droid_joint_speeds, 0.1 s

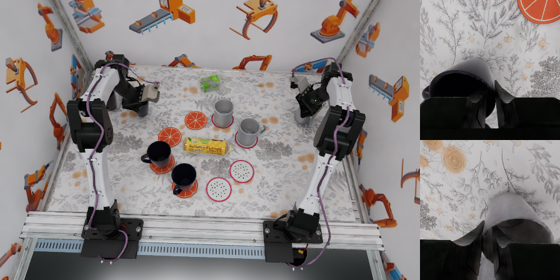R joints -15 135 119 -66 -23 -63, 470 -406 67, 24 34 -91, 76 -65 -4, 11. L joints 2 130 116 -71 24 92, 466 279 73, 6 -41 -91, -100 2 -8, 10. Camera -168 -2 953, 49 -2 -87, 2 -100 3

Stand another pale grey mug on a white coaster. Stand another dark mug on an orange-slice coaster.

[0.02, -0.47, -0.11, -0.03, -0.02, -0.08, 1.00, -0.05, -0.39, 0.10, -0.08, 0.01, -0.09, 1.00]
